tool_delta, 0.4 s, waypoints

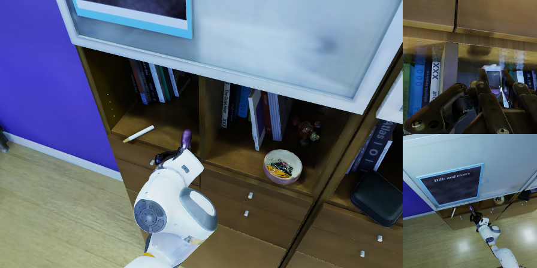R -54 706 562, 14 50 85, -99 2 15, 22. Camera 756, 0 74 67, 100 0 0

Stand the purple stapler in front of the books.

R548473402504514505478
